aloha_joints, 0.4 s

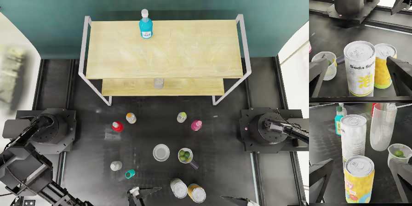R joints 79 23 20 109 -98 -46, -286 -218 172, 48 87 -14, 88 -48 3, 67. L joints -48 30 4 -86 -71 58, -254 -21 190, 41 -90 -14, -91 -41 -1, 67. Camera -117 -4 894, 27 2 -96, 0 -100 -2
[-0.840, 0.528, 0.062, -1.509, -1.246, 1.006, 0.99, 1.383, 0.406, 0.346, 1.894, -1.705, -0.800, 0.98]

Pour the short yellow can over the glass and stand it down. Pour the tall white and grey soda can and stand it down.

[-0.844, 0.524, 0.062, -1.509, -1.247, 1.011, 1.00, 1.387, 0.407, 0.332, 1.898, -1.708, -0.799, 0.99]
